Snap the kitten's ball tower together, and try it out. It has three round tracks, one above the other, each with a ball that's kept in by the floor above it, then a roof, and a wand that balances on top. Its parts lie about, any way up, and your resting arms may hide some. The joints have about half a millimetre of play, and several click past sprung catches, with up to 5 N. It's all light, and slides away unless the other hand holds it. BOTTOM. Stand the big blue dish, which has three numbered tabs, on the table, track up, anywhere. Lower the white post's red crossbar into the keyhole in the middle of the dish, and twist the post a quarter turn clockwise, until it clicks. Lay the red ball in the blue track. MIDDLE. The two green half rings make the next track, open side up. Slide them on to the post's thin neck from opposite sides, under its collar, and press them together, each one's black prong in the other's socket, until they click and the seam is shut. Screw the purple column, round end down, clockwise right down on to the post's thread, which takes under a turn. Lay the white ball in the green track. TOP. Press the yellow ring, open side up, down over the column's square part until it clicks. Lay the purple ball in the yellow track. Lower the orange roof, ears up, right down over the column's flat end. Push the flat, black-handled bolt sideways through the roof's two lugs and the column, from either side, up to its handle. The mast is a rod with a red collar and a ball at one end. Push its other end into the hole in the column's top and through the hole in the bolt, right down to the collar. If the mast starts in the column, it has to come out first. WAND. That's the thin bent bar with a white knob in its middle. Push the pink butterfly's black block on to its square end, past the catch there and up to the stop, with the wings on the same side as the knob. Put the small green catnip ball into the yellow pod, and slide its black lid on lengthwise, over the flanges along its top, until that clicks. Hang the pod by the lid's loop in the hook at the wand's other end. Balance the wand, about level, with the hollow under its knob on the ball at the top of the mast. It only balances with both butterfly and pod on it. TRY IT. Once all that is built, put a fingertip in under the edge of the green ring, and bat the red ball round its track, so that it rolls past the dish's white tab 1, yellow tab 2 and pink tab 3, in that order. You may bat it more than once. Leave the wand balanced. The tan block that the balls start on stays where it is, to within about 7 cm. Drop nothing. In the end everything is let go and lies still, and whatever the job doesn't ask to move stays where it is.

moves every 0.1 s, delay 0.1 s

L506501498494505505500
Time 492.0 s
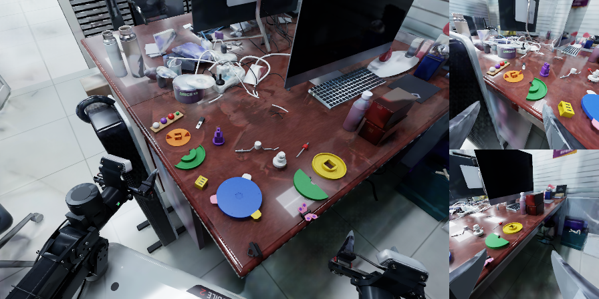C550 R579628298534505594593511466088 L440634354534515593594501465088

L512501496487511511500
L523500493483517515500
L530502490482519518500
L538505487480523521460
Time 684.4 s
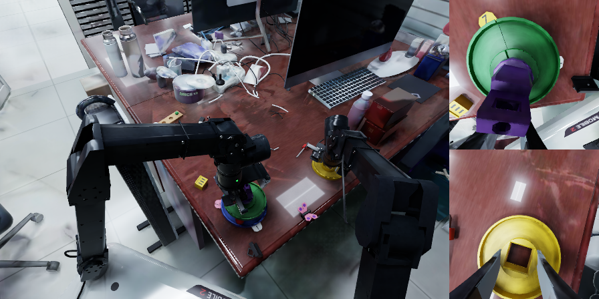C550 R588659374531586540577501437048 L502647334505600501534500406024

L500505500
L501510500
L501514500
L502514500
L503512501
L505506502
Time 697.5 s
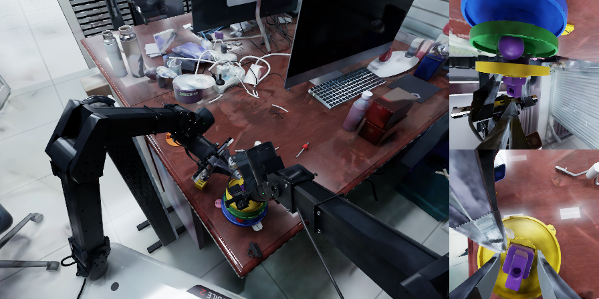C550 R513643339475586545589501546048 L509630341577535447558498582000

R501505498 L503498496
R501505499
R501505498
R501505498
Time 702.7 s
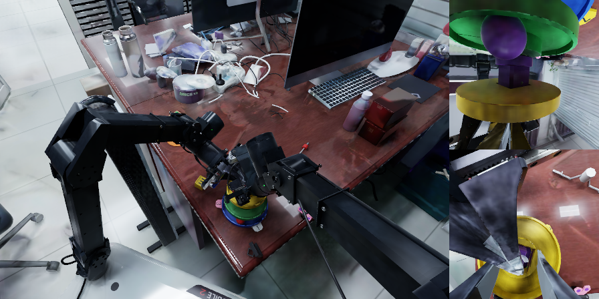C550 R514637338477587543589501546048 L514631337577533445559498581000

R499498502 L498516504503497507500
R499498502 L498517504503498507500
R499498502 L498517504503498507500
R499498502 L498516504503498508500
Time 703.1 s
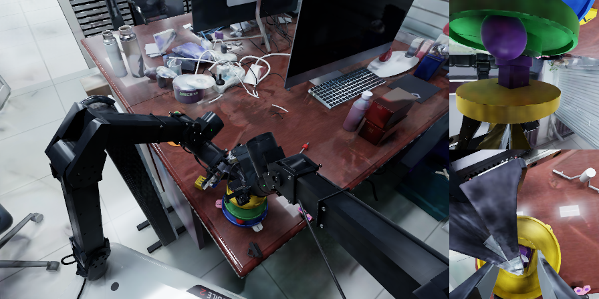C550 R514637338476587543589501546048 L514631337577533445559498581000

R499498502 L498516504503498508500
R499498502 L498517504503498507500
R499498502 L498517504503497507500
R499498502 L498516504503497507500
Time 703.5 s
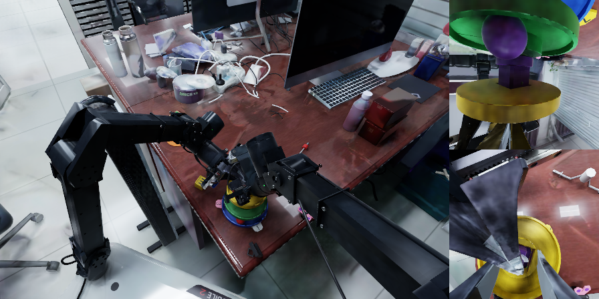C550 R514637338476587543589501546048 L514631337577533445559498581000

R499498501 L498516504503498507500
R499498501 L498517504503498507500
R499499501 L498516504503498507500
R499499502 L498516504503497507500
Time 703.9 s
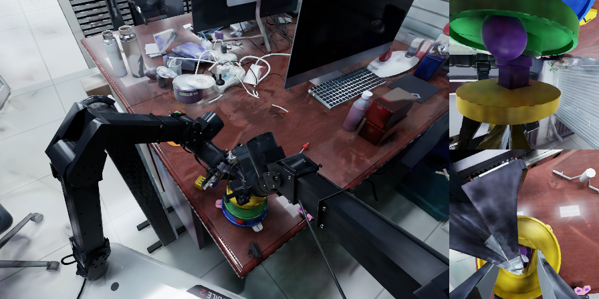C550 R514637338476587543589501546048 L514631337577533445559498581000

R499499502 L498516504503497507500
R499499501 L498516504503498507500
R499499501 L498517504503498507500
R499499501 L498516504503498508500
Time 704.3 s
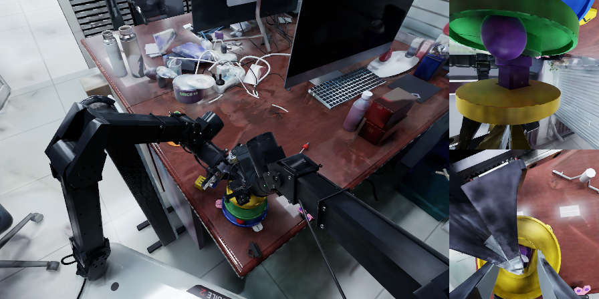C550 R514637338476587543589501546048 L514631337577533445559498581000

R499499501 L499507502501499504500
R499499501 L500497500499500500500
R499499501 L495496503
L490495507
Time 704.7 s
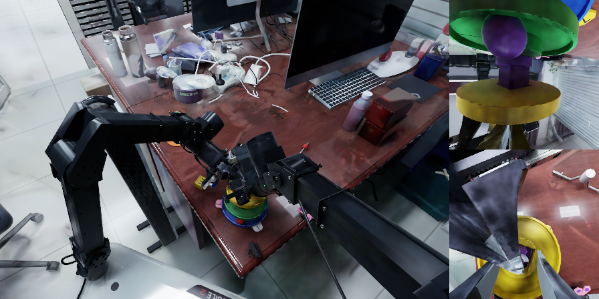C550 R513637338476587544589501546048 L513631337577533445559499581000

L481494512
L474494517
R501492499 L470493519
R501484498 L469492518
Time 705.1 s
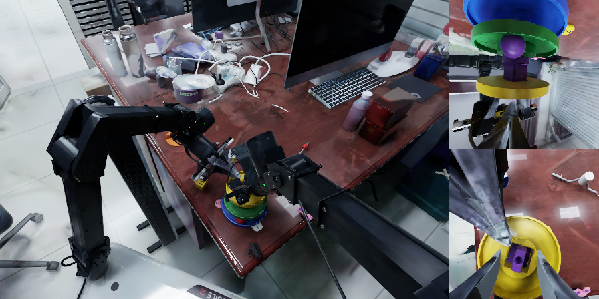C550 R513636339476586544589501546048 L505630344576535446558500582000

R502479497 L481492509500501497500
R502479496 L493494501
R518481493497500498490 L501495498
R533483489496500498490 L502495498
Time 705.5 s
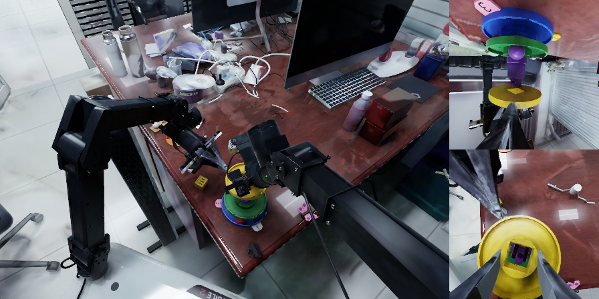C550 R514626339475585546588501547048 L499630347577535446558499581000

R546492487496500498490 L499493500501503505500
R548499487497499499490 L497491501503505512500
R548506486497498499490 L497497498506506520538
R547508486497498499490 L499505495507506525538
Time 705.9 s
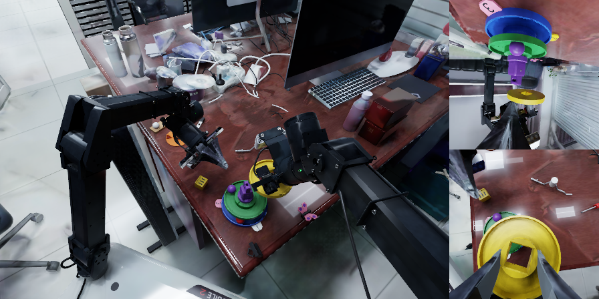C550 R533623336476586546590501544048 L499627348569547445562501578009

R528506489497498499490 L502511494511505529528
R509505492497498500490 L503514494514503532509
R498505494497498501490 L504517495518499532500
R499506494497499501490 L504518496521496530500
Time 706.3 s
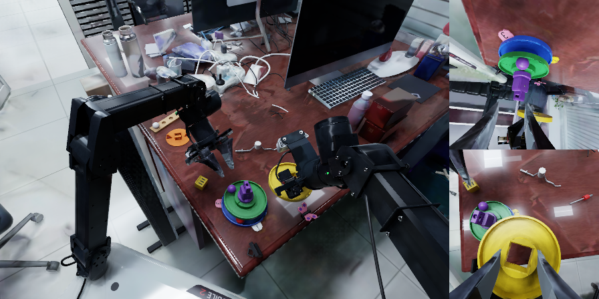C550 R540623335477586546589500545048 L501632345542578453564511576037

R500505495497499500490 L505517498523494525500
R500504496497499500490 L506513500524493520500
R500504496 L505514502523492515500
R500504496497499500490 L503516503521492512500
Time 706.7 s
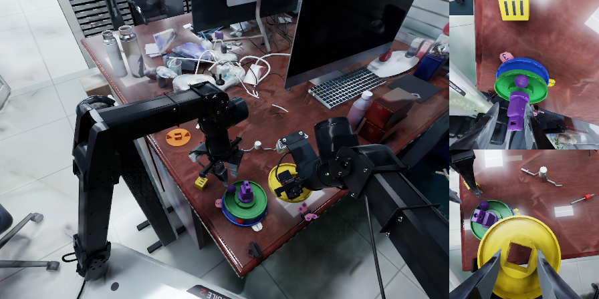C550 R540623335477586546589500546048 L502639343518596480558507581037

R500505496497499500490 L502508504514494506500
R500505496497500500490 L502501504507497502500
R500505496497500501490 L501497503
R500505496497500501490 L500497503
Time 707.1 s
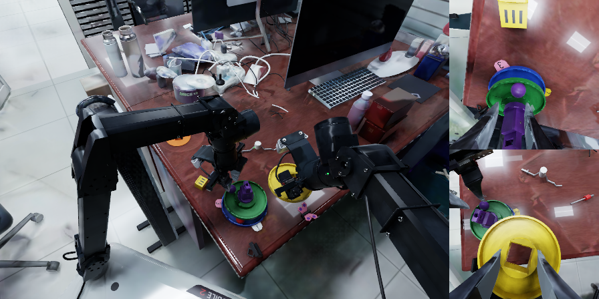C550 R540623335477586546589500546048 L503642343512599491554501584037

R500505496497500500490 L500497502
R500505496 L501497502
R500505496497500500490 L501497501
R500505496 L501497501
R500505496 L501497501
R500505496 L501497501
R500505496 L501497501
R500504496 L501497501
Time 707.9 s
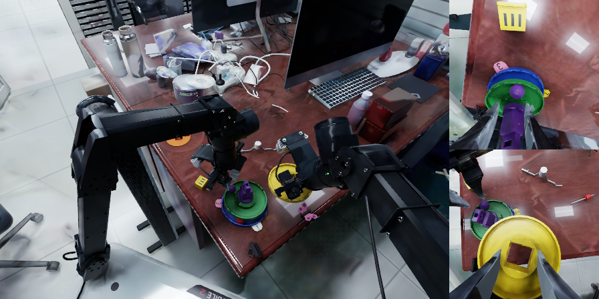C550 R540623334476586545589500546048 L503642344512599491554501584037

R500503497 L501497501
R500502498 L500498501
R500502499
R500502499
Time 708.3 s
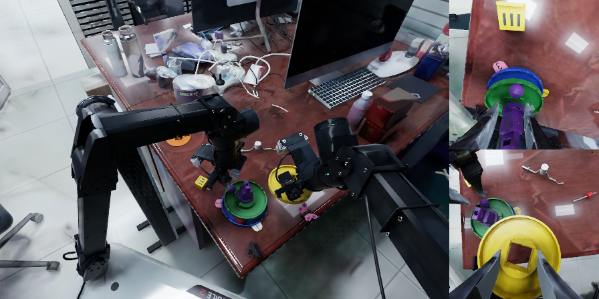C550 R540624334477587544589501546048 L503641344513599492554500584037

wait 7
L501508501
L502514501
L503516502
L503515502
